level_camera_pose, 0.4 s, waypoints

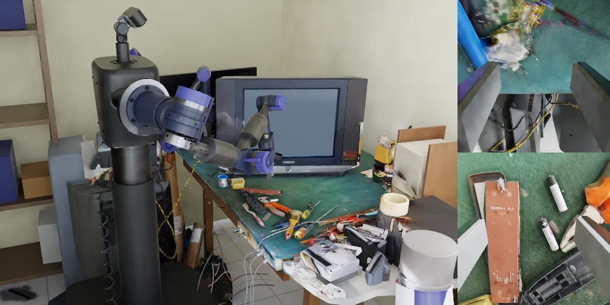R 173 776 1844, 14 99 -5, -19 -2 -98, 59. L -105 732 2253, 3 100 -1, 39 -3 -92, 45. Camera 876, 0 34 94, 100 0 0
R543694711514599495481498402059 L474683813503600499539497408045

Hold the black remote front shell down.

R538693720523597494476500403058
